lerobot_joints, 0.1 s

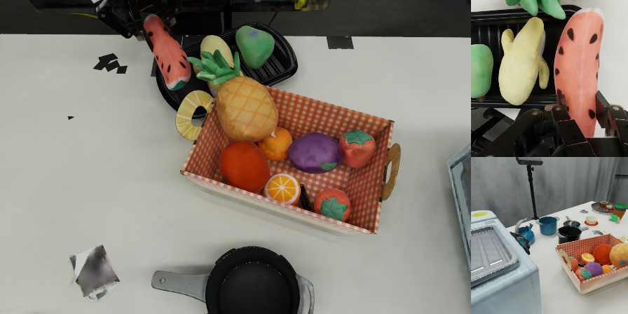R joints 5 1 -5 -163 52 164 102, 356 -14 109, 11 21 -97, 46 -88 -14, 33. Camera 797 104 555, -45 0 -89, 1 100 0
{"j1.pos": 4.9, "j2.pos": 0.8, "j3.pos": -5.4, "j4.pos": -163.0, "j5.pos": 52.2, "j6.pos": 164.4, "j7.pos": 102.3, "grip.pos": 38}

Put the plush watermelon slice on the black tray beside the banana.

{"j1.pos": 6.3, "j2.pos": 12.0, "j3.pos": -0.8, "j4.pos": -156.8, "j5.pos": 64.6, "j6.pos": 168.0, "j7.pos": 93.3, "grip.pos": 0}
